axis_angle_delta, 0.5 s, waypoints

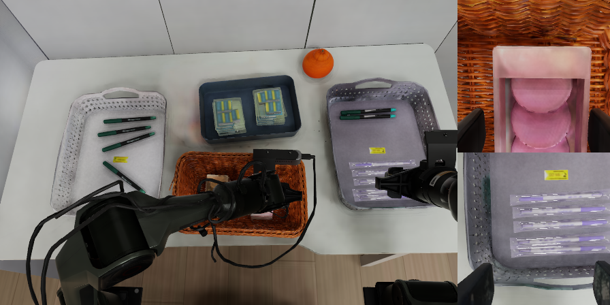R 218 -313 203, 46 -3 -89, -5 -100 0, 64. L 230 -36 76, 25 -1 -97, -8 -100 -1, 65. Camera -2 1 864, 40 4 -92, -3 -100 -6

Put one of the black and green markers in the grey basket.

right position: 0.0 0.0 0.0; rotation: -0.96 -0.09 0.27 0.4; gripper: 6.5
left position: 1.1 3.2 4.4; rotation: -0.53 0.50 0.68 0.2; gripper: 6.5
